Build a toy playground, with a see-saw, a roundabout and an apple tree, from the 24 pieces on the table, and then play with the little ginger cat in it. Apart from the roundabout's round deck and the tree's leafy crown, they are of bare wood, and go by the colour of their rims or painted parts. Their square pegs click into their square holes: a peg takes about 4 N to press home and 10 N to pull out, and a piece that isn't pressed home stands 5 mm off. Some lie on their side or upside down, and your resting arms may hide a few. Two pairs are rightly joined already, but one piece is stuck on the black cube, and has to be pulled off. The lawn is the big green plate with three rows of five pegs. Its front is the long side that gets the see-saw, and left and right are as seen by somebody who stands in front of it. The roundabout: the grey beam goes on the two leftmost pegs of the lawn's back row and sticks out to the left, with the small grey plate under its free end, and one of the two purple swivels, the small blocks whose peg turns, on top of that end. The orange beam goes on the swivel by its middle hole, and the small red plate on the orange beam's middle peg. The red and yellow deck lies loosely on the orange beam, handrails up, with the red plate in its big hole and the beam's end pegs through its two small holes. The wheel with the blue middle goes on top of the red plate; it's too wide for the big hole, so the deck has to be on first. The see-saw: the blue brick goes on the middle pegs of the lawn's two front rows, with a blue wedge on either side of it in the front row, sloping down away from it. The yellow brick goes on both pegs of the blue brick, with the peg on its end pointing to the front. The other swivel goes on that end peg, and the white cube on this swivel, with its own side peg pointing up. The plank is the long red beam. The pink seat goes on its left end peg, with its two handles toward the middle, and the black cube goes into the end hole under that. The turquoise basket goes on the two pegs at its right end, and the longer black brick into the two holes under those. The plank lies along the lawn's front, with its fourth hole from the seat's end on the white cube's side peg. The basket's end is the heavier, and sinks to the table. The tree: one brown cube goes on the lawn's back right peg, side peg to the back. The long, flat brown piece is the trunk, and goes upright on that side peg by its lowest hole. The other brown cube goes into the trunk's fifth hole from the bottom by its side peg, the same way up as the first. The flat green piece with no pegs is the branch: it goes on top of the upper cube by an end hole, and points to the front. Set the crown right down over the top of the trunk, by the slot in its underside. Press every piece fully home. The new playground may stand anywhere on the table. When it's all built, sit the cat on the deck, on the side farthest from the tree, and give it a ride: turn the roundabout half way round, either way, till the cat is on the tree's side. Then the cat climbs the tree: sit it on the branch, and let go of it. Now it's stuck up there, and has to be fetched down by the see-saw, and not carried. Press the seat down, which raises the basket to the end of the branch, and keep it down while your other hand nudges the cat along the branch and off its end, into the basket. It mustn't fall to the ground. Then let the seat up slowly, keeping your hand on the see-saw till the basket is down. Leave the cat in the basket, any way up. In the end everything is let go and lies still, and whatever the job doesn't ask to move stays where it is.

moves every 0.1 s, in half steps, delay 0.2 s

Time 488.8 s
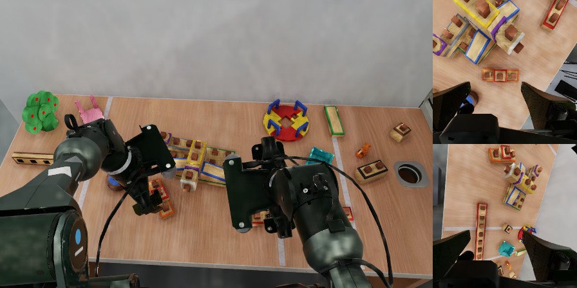C555 R527642329492588546484453587099 L468662338522597513544502410099

L512510493
L512508495
L512508495
L510506495
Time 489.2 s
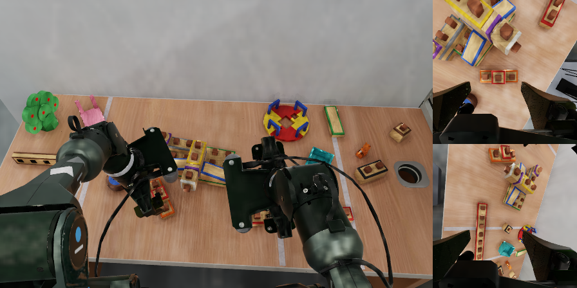C555 R527642329492588546484453587099 L469663338523597513543502410099

L508506496
L506504496
L504502496
hold
